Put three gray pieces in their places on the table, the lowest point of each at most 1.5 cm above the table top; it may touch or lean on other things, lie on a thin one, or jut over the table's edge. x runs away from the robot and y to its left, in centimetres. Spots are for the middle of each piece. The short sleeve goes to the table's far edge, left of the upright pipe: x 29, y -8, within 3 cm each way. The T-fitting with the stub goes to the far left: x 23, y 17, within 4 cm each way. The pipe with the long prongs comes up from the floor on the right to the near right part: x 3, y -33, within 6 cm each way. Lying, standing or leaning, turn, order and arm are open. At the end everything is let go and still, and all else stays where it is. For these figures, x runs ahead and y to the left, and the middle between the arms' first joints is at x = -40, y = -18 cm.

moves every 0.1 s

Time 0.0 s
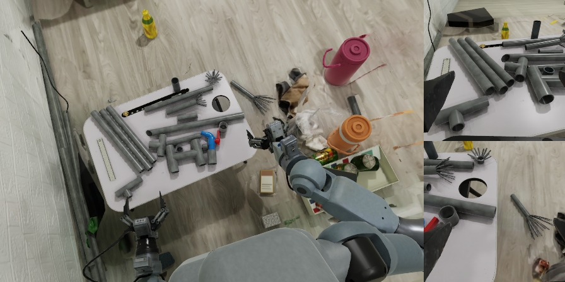C573 R541757342467559574590494544102e642717238 L446751281483522596598499518102e475703125

R493503500499502500493 L496506499497497499493
R487505500497505500493 L491511498493494497493
R477507500495507500484e471534522 L488513499491491496484e484505502
R472508502495508501488e465536528 L486514500490490496488e478509503
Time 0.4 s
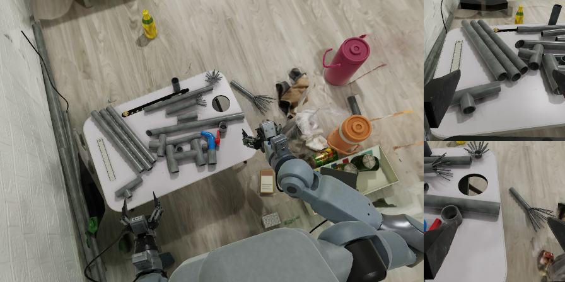C573 R536760342474563573593496536089e633727242 L441757279473534590596498529089e474705126

R468508502496507500481 L490516500489491495482
R468510501495508500487 L487515500490490495488
R468510501494509501480e452530527 L485514500490490495482e492524513
R471509502495508500486e458521527 L486513501490490496488e483524514
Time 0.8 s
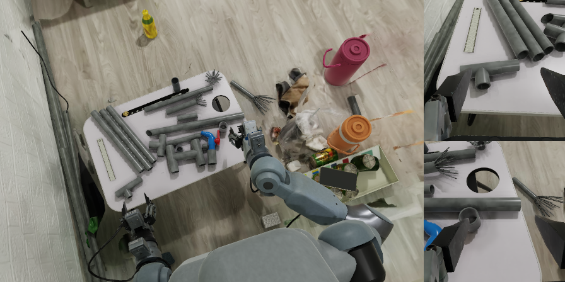C573 R524764342484569571597498524067e615741251 L435766278464551578590497544069e472712130

R480504502497504500492 L493505503495495498492
R483504501497504501487 L496504503496496498488
R486505502497505500489e482504521 L492509499494495498489e488516512
R484506500497504500492e488499527 L493506502496495498493e481515512
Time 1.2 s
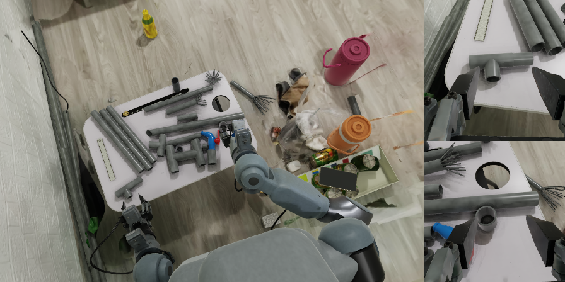C573 R517766342488573568599500517052e604745257 L432769277460559570586498551055e468719134

R490502503499503499500 L495505502496496499500
R492502501 L498504502497498498500
R493502501499502500493e491502506 L498503501498498498492e481506506
R494502501499503500493e480510492 L495504500498497499492e475505506
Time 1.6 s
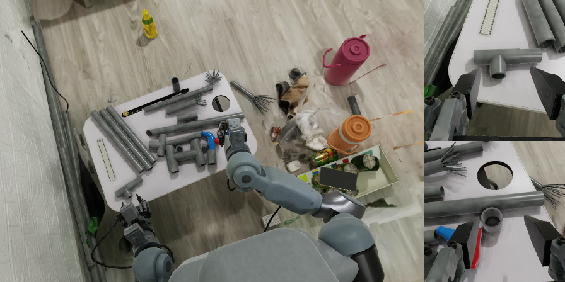C573 R514767342491573567599499514047e599746260 L430771277458563565584499555050e464723137

R492502500499502500495e472515480 L496504502497498500495
R494504499498502500500 L496505501497498499500
R495505499498503500500 L497504501498497499500e484507509
R498503500 L497503500e482503505
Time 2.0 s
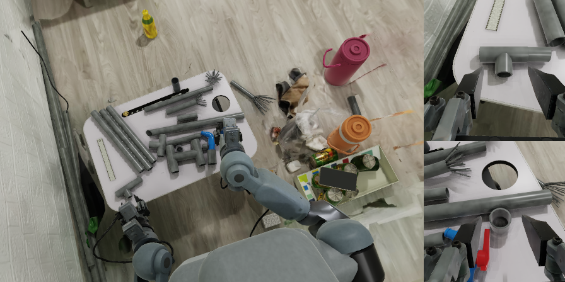C573 R512768342493574567599500511044e590750253 L428773277456566561581500558047e459725140

R499503499 L501501502
R501501501
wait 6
R499511505 L496510504
R499522510 L493520508
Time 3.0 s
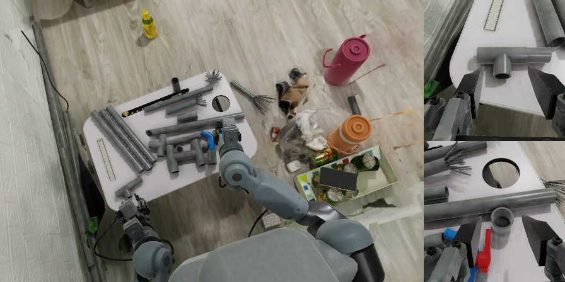C573 R511771344493574566599500511044e590750254 L428776278456566562582500558047e456726142

R501527511e521490521 L492525509e480507512
R501526511e522488525 L493524509e477506512
R501520511 L494520507
R500517507 L496516505
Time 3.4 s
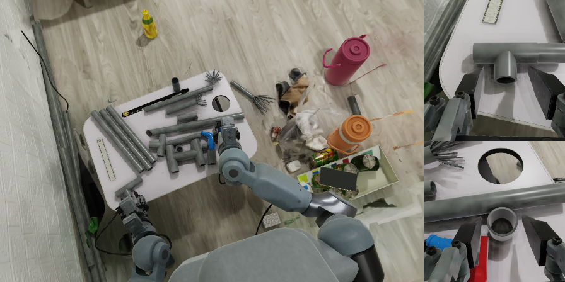C573 R511780348493575566599500511044e596747260 L425784282456566561581500558047e450728145

R500512505500500500494 L497511504499500499487
R501508504500500500494e510492514 L498508503499500499487e484500506
R501504502501500500460e509493514 L499503502500500500460e485498504
R501500503501500499461 L500501501500500501464
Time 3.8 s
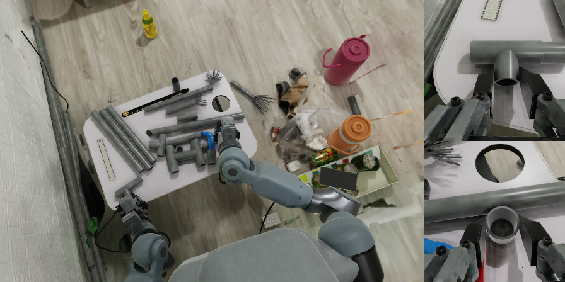C573 R511783349493574566599499511034e598746263 L424787283456566561581500558025e447729147

R499500500500500500467 L501501500500500500476
R500500500500500500467 L500501500500500500476
R500500500500500500467 L500501499500500500476
R500487500 L500492499
R500475499 L500483499
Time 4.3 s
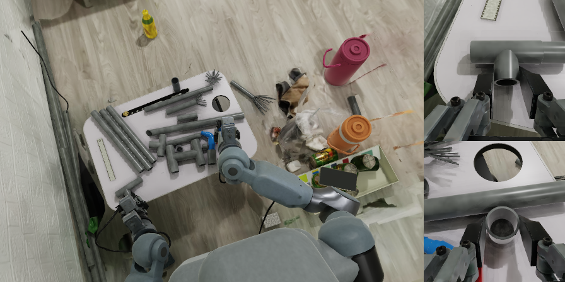C573 R512781348494575566599498511034e597745264 L424785283456566561581500558025e446729147

R498466501 L500476501
R497466501e501492521 L500476501e483495502
R498478502e504491519 L500485501e483495502
R499489503 L500492503
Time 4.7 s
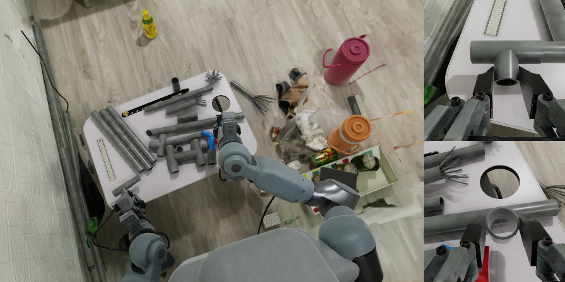C573 R511771349493575566599499511034e597744269 L424778283456566561581501558025e443728148

L501498501
hold
hold
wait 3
R487495506500497500490 L493497508500498500490
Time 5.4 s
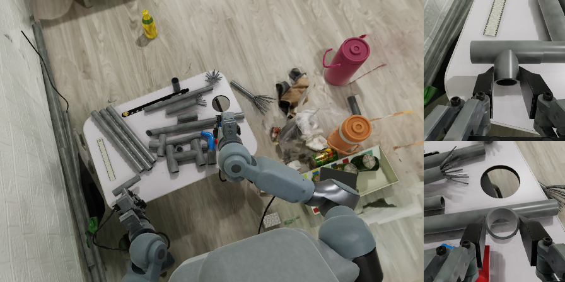C573 R510770349493575566599499512034e596743271 L424778283456566561581500558025e442728149

R474491512500494500490 L486495516500495500490
R475490513501494500490e494487531 L486495516501495500490
R475494513500494500490e497482535 L485496518500495500490e481511526
R472493518501493499490 L482496520499494500490e475512532
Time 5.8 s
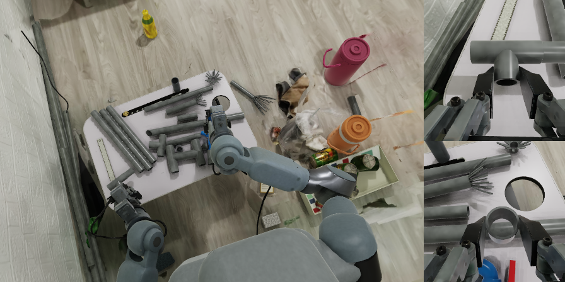C573 R500767353487575565598500520034e593739281 L418776290452567557576500565025e441735158

R468493519501492500490 L480492525501495501490
R477496511500494500490e494484526 L488497517501497501490
R479498512500495499490e495479530 L487498516500496501490e486506524
R473497517501493499490 L484499519499494500490e483508532
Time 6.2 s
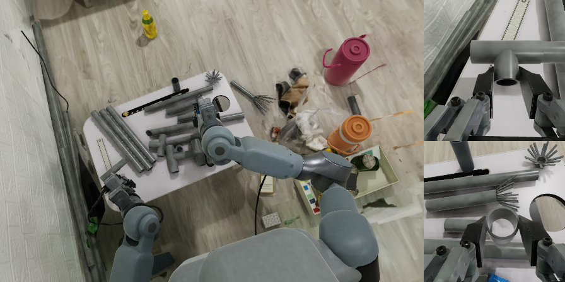C573 R489766359480575564596500530034e589733291 L412775297448566554572500570025e436739169

R467498518501493500490 L480496525500494501490
R478500511500495499490e491482523 L487498517500496500490
R478500512500495499490e493477526 L487500516500496500490
R473498518501494499490 L483501519500495500490e487502527
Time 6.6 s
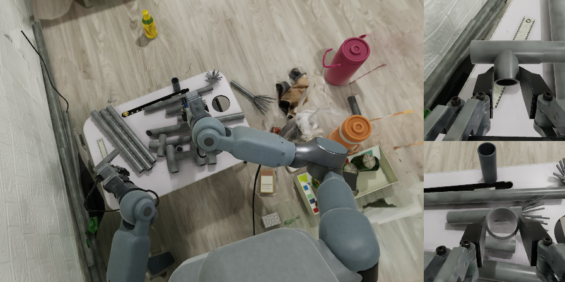C573 R478766364475575562593500538034e584726300 L406774305444566550567500575025e434743180

R468499518501493500490 L481501523500495500490e483500531
R478501512500495499490e490479519 L485500516
R480501513500495499490e490474522 L487502516500497500490
R473498518502493499490 L484504519500496500490
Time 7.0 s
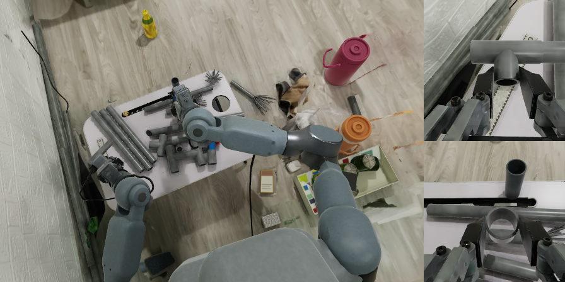C573 R467766369469575559589500546034e579719307 L400774312442566547563500578025e430743190

R469499518501493499490 L481504523500495500490e493501530
R478500511500495499490e486478516 L487504515499496500490e490498521
R480501513500496499490e487473518 L486504515499496501490
R474500518501493499490 L484506519500496500490
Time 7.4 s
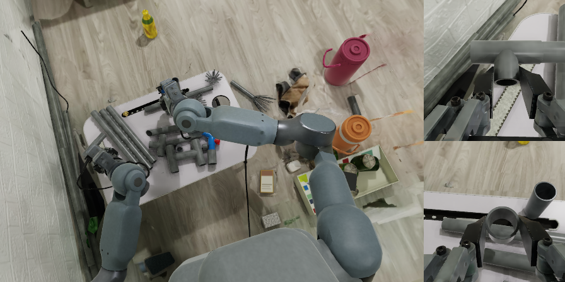C573 R456766373464575556584500554034e572711312 L394775320439566544558500582025e428744199

R468501519501492500490 L481506522500495500490
R480501513501495499490 L487504515499496500490
R483510512500497499490e482478510 L489509514
R476517513500496499490e476477509 L487515516500498500490e495497516
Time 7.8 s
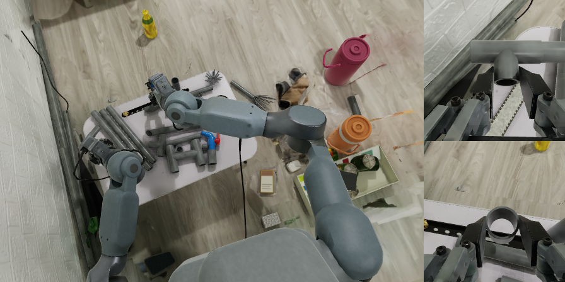C573 R445769378459575553580501561034e564705315 L388777327437566541554499584025e429744207

R483513515502497498490 L488514512
R491521510 L491515509
R494531507 L492518509
R496526502e488499499 L495514505
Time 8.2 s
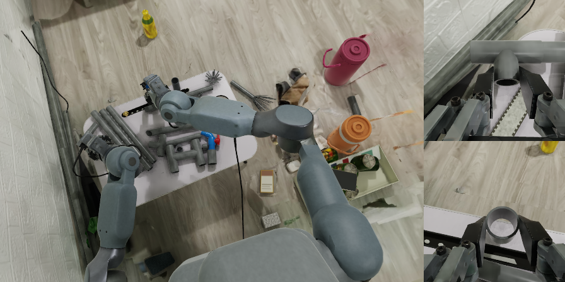C573 R440777381459574553579499562034e557704315 L385783331436566540553500585025e427743211

R499517501e493494501 L498509502
R498509504 L499507501
R498509501 L500508500
R499509500 L501509500
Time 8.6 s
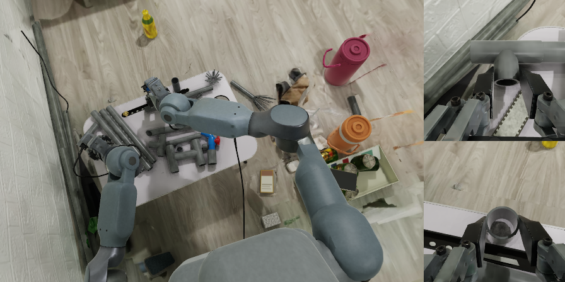C573 R440782382459574553579499562034e555703315 L384785331436566540553500585025e427743211

R499506500499500500519 L501507499499500500520
R499503500499500500519 L501504499499500500520
R499501499500500500517 L500502499499500500517
R499500499500500500506 L500502499500500500505
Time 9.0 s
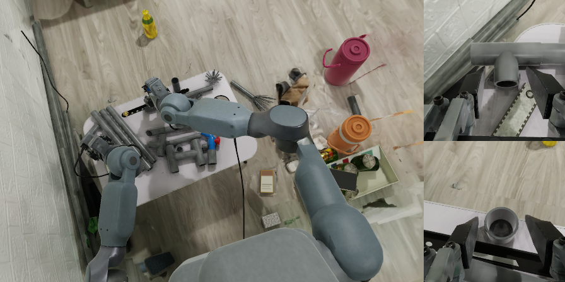C573 R440783382460575553579499561051e555703315 L384786331436566540553500585043e428743211

R498500499
R498500499 L501502499
L501502499
hold
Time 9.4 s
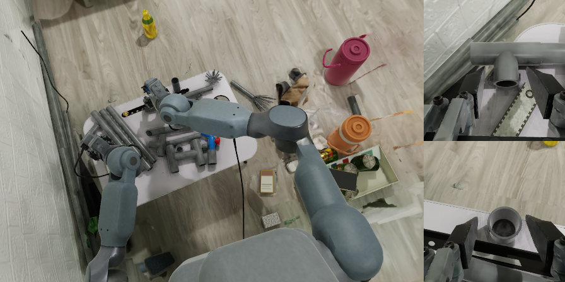C573 R440783381459575553579499562052e555703315 L384786331436566540553500585043e428743211

R502488499 L501493499
R503477497 L502485499
R503463495 L503474499
R503457494e514477511 L503468499
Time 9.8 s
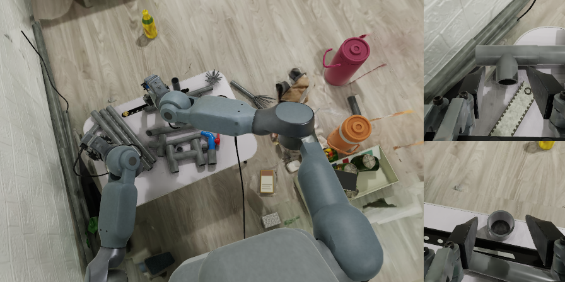C573 R442774380460575553579499561052e558700317 L386781330436566539553501585043e427743211

R501460494e512475511 L502469501
R501465496 L502473501e492495504
R502482497 L501484501e492495503
R501493499 L500491503
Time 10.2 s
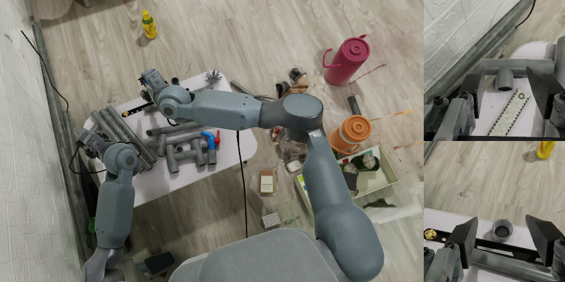C573 R442763379459574553579499561052e561694320 L386773330436566540553500585043e426742212

L501498501
L500498501
L499498501
L499498501
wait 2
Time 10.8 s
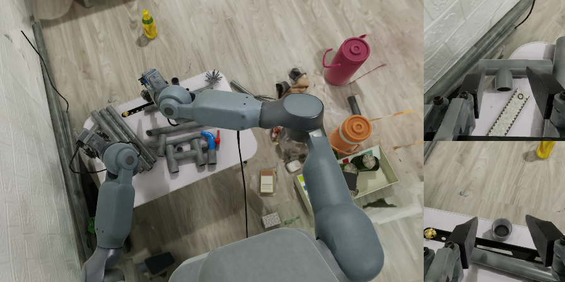C573 R442763379459575553579499562052e562694320 L386772330436566540553500585043e425742212

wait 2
R515499499500499499500
R530498498
R527498499501500499500
R524498496501499498500e522487504
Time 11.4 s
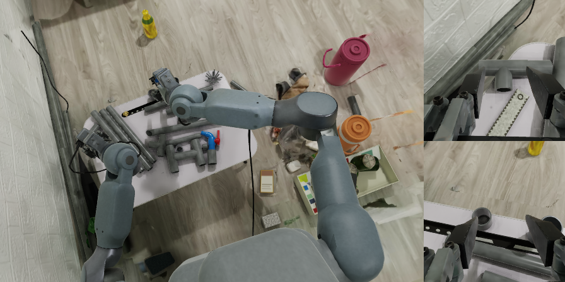C573 R452762378461575553578497562052e571692321 L386772330436566540553500585043e425742212

R528498495e526483504
R536496501501499498500
R523497499
R521499498500499498500
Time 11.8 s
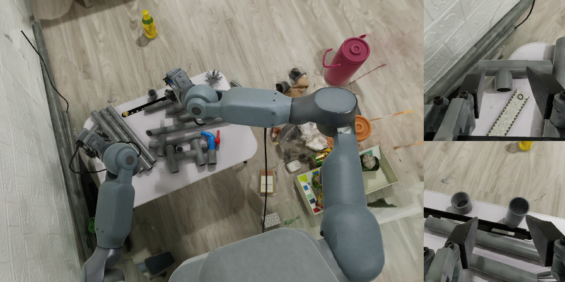C573 R464761378462576553578495563052e581687321 L386772330436566540553500585043e425742212

R528500499500498498500
R536501503501499497500e528483499
R523500501e516482500
R520499502501499498500
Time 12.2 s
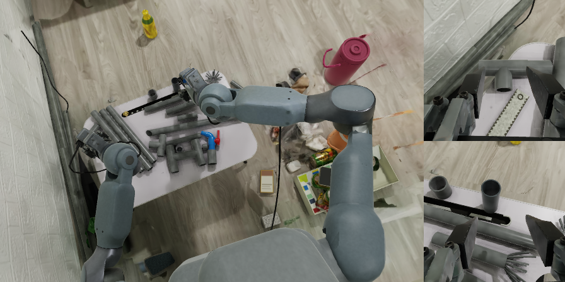C573 R476762379465577553577491564052e590682321 L386772330436566540553500585043e425742212

R528501504501498498500
R537503508501499497500
R523502504
R521501504500499497496e511484498
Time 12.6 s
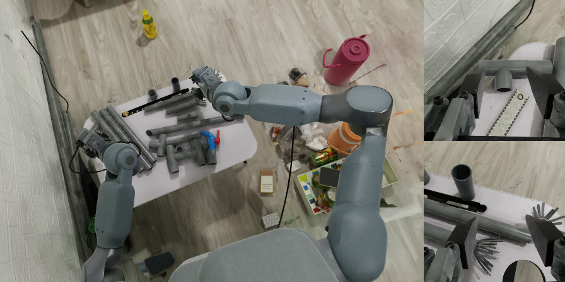C573 R488763381467578553576488564052e598679319 L386772330436566540553500585043e425742212

R528502506500498497500e515481497
R537502511501499496500
R524503507
R521503504501499498500
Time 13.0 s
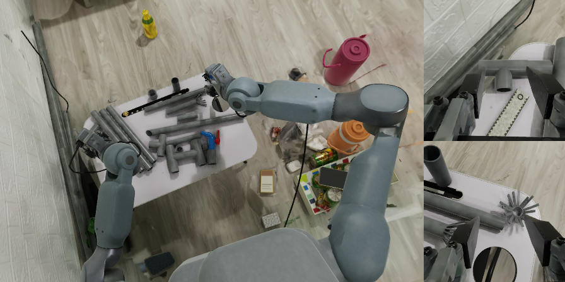C573 R499764384469579553574484566048e604674317 L386772330436566540553500585043e425742212

R528503506501498497500e515486494
R537504509501499496500e517483493
R523501507
R522502506500499498500
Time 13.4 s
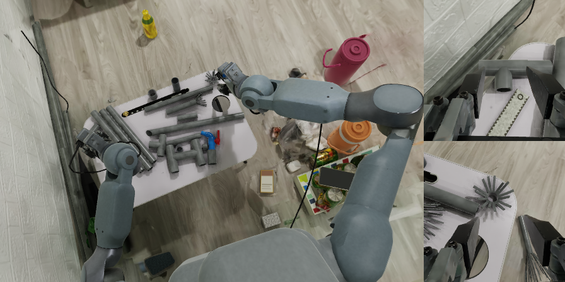C573 R511765387472580554572481567048e610670315 L386772330436566540553500585043e425742212

R527502506500498498500
R537503511501500497500
R524503506e507487496
R522506506501499497494e503486498
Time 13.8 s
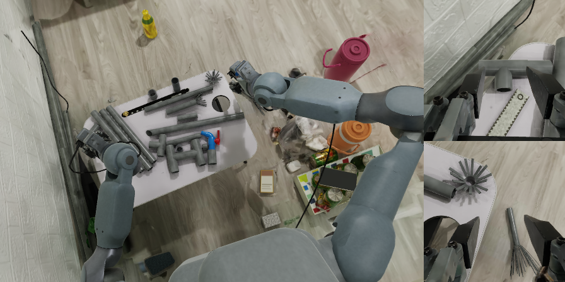C573 R522767389474580554570478568048e615667312 L386772330436566540553500585043e425742212

R528507510502498496494
R535511511501499496500
R525507508
R520511508501500497500
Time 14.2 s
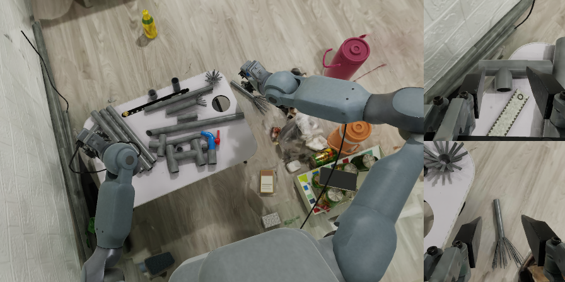C573 R533770392477581554568473569043e618665310 L386772330436566540553500585043e425742212

R522517510501499496500e498497501
R529524510501499496500e497498502
R519515508501499497500
R514519507500500497500
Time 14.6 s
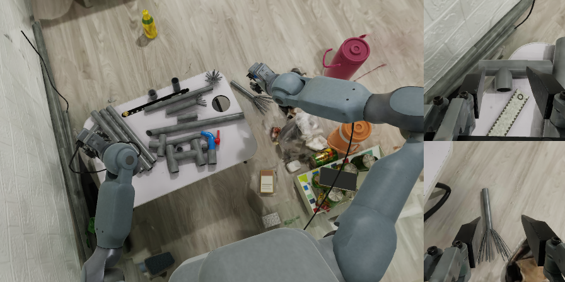C573 R542777395481581555565469569043e618665310 L386772330436566540553500585043e425742212

R511526508501499498500
R515535507501499497500
R512525504
R505524504500499498500
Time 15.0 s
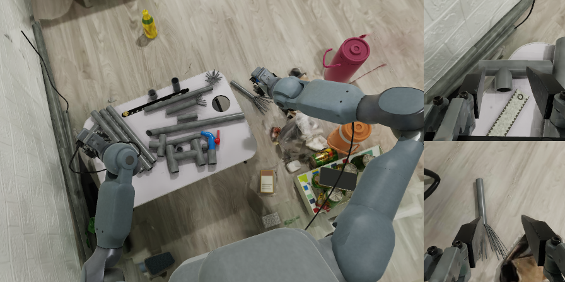C573 R547787397483582555564467569043e615668312 L386772330436566540553500585043e425742212

R502530506
R504538505500499497500
R505527503
R501525504
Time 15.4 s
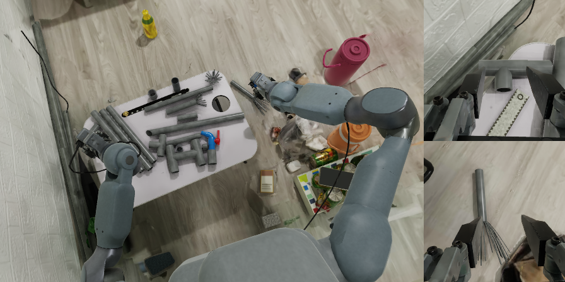C573 R548800399485582555562464570043e609675315 L386772330436566540553500585043e425742212

R499531506501499498500
R500538504501499497500
R500526502e490521501
R502526503500499498500e491522499
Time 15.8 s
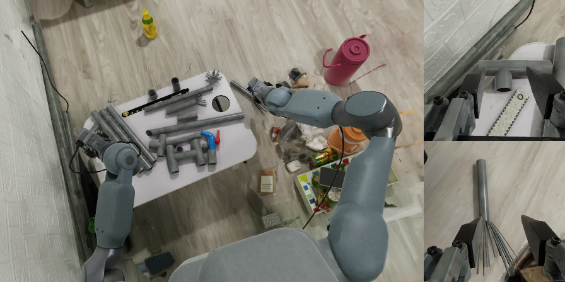C573 R548812401486582556560462570043e603683316 L386772330436566540553500585043e425742212

R500529505
R500531504501500498500
R500526504
R499514503
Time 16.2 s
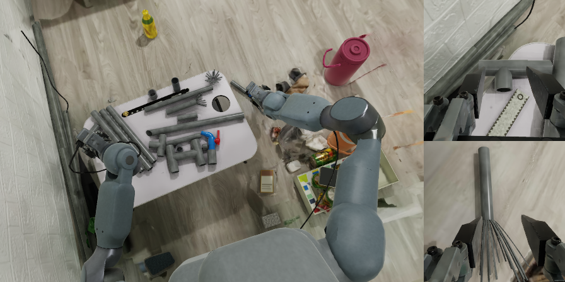C573 R548822402488582556559460570043e597691316 L386772330436566540553500585043e425742212

R499511502
R498511503500499500500
R497513501
R499510503501499499500
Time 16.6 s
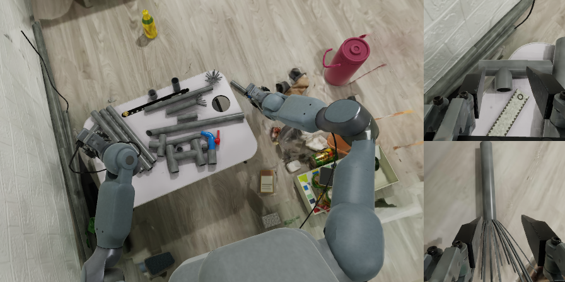C573 R548826402489582556558460571043e595695316 L386772330436566540553500585043e425742212

R499509502
R498509501
R498508501
R498508501
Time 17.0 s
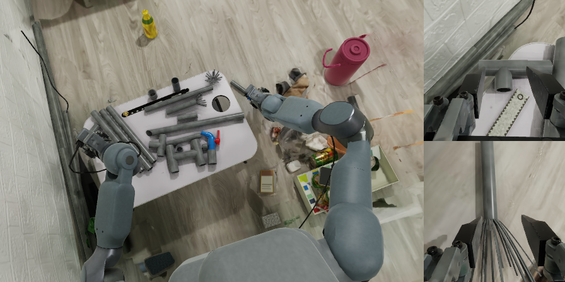C573 R549830403489582556558459571043e593697316 L386772330436566540553500585043e425742212

R498507501
R498504501
R498501501
R496500500
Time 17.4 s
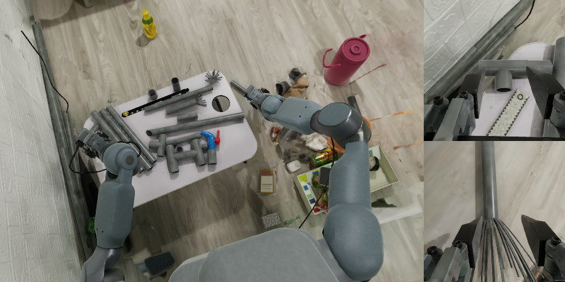C573 R549831403489582556558459571043e592698316 L386772330436566540553500585043e425742212

R496500500
R496500500
R497500500
hold
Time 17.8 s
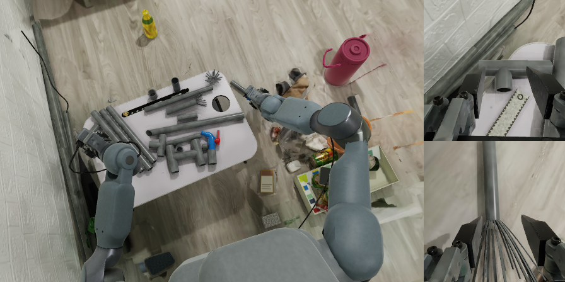C573 R548831403489582556558459571043e591699315 L386772330436566540553500585043e425742212

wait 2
R497513506499500500500
R494527512498500501500
R498521510
R506518512
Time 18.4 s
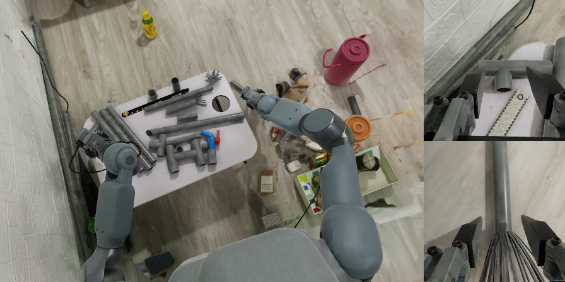C573 R545839406487583555558461572043e583707313 L386772330436566540553500585043e425742212

R503520515
R500518510500501500485
R505511508501501499485
R508503507501501499462
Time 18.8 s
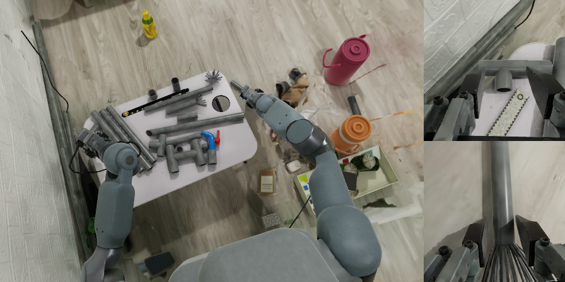C573 R545845409487583555558462572031e574716309 L386772330436566540553500585043e425742212

R504500503500501500470
R502499501500500500483
R501500501500500500486
R501500501500500500486
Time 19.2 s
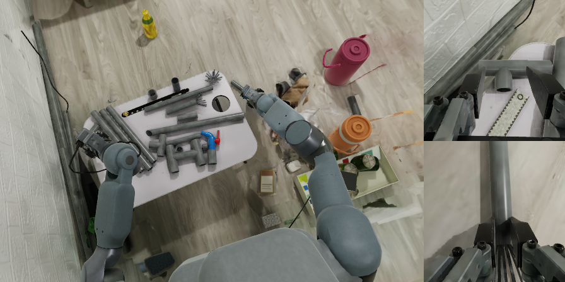C573 R546845410487583555558462572016e574716309 L386772330436566540553500585043e425742212

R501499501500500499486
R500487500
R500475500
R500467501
